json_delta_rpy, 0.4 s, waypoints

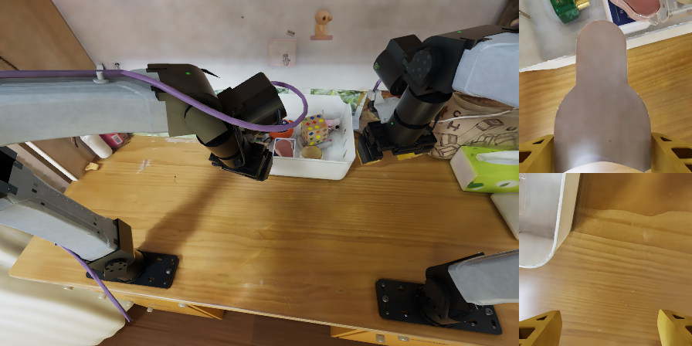R 254 -221 131, 16 -1 -99, 22 -97 5, 60. L 202 64 140, 37 -8 -92, -26 -97 -2, 54. Camera -103 -35 543, 57 14 -81, 13 -99 -8

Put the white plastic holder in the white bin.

{"right": {"position": {"x": -0.2, "y": -0.2, "z": 0.0}, "rotation": {"roll": 0.0, "pitch": 0.0, "yaw": 0.1}, "grip": 0.65}, "left": {"position": {"x": 57.2, "y": 19.1, "z": 11.8}, "rotation": {"roll": 6.1, "pitch": 8.3, "yaw": -30.8}, "grip": 0.14}}
